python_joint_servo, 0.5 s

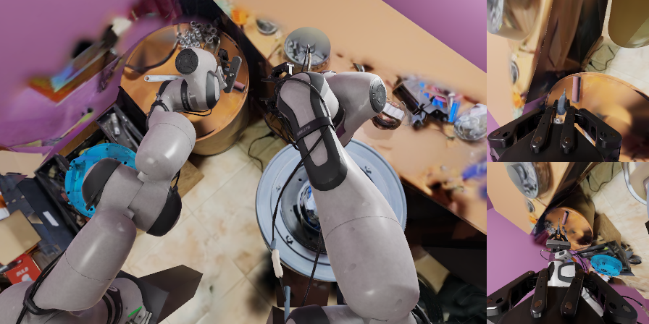R joints -3 40 26 -86 40 137 55, 723 70 463, 13 72 -68, -90 -20 -38, 48. L joints -15 76 25 -59 -44 155 114, 865 292 204, 45 0 -89, -89 4 -45, 23. Camera 356 -89 1283, 18 16 -97, 37 -92 -9
right.servo_j([-0.056, 0.698, 0.449, -1.494, 0.703, 2.383, 0.958])
right.gripper.move(0.048)
left.servo_j([-0.264, 1.319, 0.441, -1.033, -0.775, 2.699, 1.996])
left.gripper.move(0.023)

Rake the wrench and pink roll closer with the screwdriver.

left.servo_j([-0.255, 1.352, 0.439, -0.988, -0.766, 2.694, 1.975])
left.gripper.move(0.000)
